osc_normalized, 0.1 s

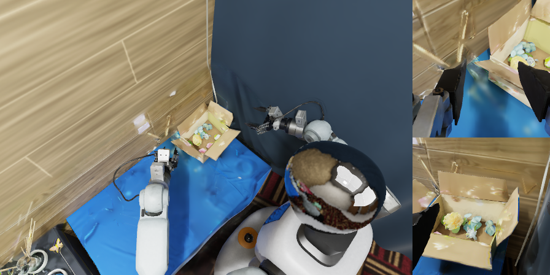R 428 -333 297, 93 25 -25, 27 -96 3, 92. L 579 14 255, 58 -68 -46, -76 -64 -1, 46. Camera 97 290 1234, 36 -37 -86, -72 -69 0

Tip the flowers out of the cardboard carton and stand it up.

[0.000, 0.000, 0.000, 0.000, 0.000, 0.000, -1.00, 0.036, -0.092, -0.010, 0.013, 0.006, -0.056, 0.01]
